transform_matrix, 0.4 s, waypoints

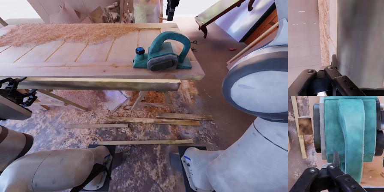R 525 -81 1050, 1 0 -100, 100 -4 1, 62. L 332 598 846, 98 5 -20, -20 1 -98, 61. Camera 67 14 1158, 53 2 -85, 2 -100 -1
right matrix: 0.044 0.999 0.012 0.525 0.999 -0.045 0.003 -0.081 0.003 0.012 -1.000 1.050; gripper: 0.062
left matrix: 0.042 -0.203 0.978 0.332 -0.999 0.014 0.046 0.598 -0.023 -0.979 -0.202 0.846; gripper: 0.061

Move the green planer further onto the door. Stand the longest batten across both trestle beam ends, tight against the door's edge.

right matrix: 0.067 0.998 0.003 0.527 0.998 -0.067 -0.006 -0.084 -0.006 0.003 -1.000 1.050
left matrix: 0.048 -0.158 0.986 0.328 -0.999 0.001 0.049 0.609 -0.009 -0.987 -0.158 0.864; gripper: 0.021
